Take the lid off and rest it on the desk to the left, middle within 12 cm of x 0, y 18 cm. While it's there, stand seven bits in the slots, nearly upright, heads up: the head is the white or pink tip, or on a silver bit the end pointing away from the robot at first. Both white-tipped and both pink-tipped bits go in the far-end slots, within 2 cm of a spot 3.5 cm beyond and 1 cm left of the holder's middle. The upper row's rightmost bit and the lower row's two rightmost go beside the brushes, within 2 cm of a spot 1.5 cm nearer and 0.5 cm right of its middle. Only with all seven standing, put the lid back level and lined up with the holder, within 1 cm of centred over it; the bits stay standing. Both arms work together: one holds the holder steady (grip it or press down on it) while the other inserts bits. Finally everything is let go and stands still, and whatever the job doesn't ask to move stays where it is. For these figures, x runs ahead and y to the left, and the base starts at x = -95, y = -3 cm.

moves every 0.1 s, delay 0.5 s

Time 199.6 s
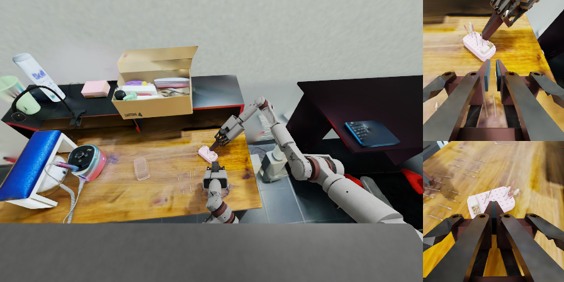C555 R499686366437571469456500590000e570618306 L506679340505572569600493500010e443647225 E500555

L508501492487499500500
L507499496491499500500
L506498497492499500500
L509502491487499501500
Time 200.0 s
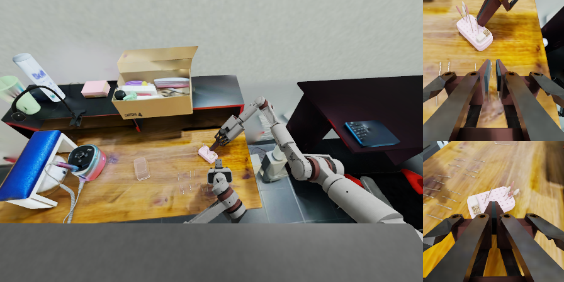C555 R499686366437571469456500590000e570618306 L509679337504583556600493504010e444646243 E500555

L506499496491499501500
L505499499492499500500
L507503493489498500500
L506500495490499501500
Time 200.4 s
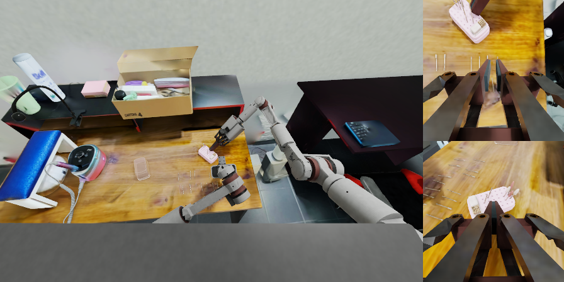C555 R499686366437571469456500590000e570618306 L512681332503592539600494507010e444643258 E500555

L505502496491499501500
L505503497492499501500
L504503496492499501500
L503502497493499501500
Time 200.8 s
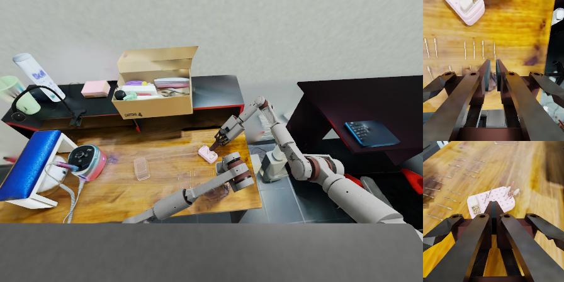C555 R499686366437571469456500590000e570618306 L516681329502597524599495511010e444638271 E500555

L502503499496499500500
L500505501498500500500
L500505500
L500505500498500500500
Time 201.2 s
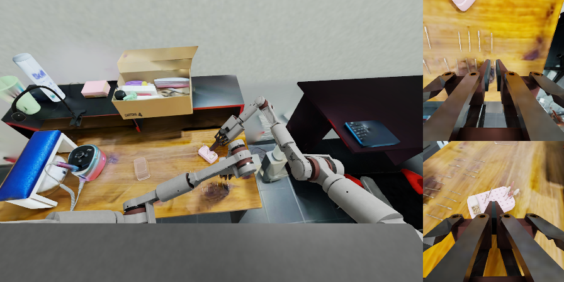C555 R499686366437571469456500590000e570618306 L518683326500599510599498512010e444633281 E500555

L500505499
L500504499499499500500
L501504499
L500504500499500501500
